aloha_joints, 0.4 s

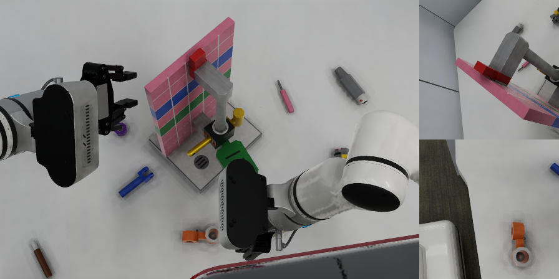R joints 28 114 -131 -94 36 76 -23, 235 -19 82, 6 31 -95, 99 -16 2, 58. L joints -39 -64 145 99 -72 -15 64, 410 118 236, 48 -57 -67, -75 14 -65, 30. Camera 100 55 831, 35 -6 -93, -16 -99 0
[-0.676, -1.110, 2.532, 1.731, -1.263, -0.261, 1.109, 0.49, 0.482, 1.989, -2.282, -1.635, 0.629, 1.328, -0.400, 0.93]

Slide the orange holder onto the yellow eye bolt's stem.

[-0.676, -1.110, 2.532, 1.731, -1.263, -0.261, 1.109, 0.50, 0.515, 1.965, -2.324, -1.626, 0.654, 1.286, -0.316, 0.95]
